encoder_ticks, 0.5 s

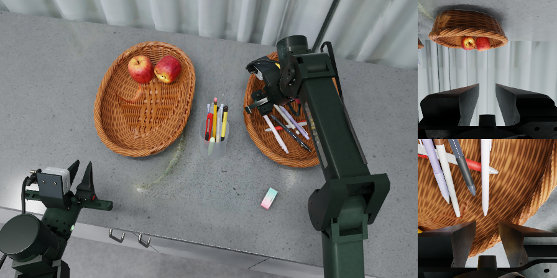R joints 13 148 144 -67 -11 -20, 542 -79 74, 25 25 -94, -60 80 5, 30. L joints 20 38 8 18 20 5, 284 292 159, 98 -1 -19, 0 100 -1, 24. Camera 93 10 775, 42 5 -90, 14 -99 1
2201,3733,3685,1283,1928,1818,30,2275,2479,2136,2255,2270,2105,24

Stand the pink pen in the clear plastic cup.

2199,3760,3716,1255,1924,1811,30,2275,2479,2136,2255,2270,2105,25
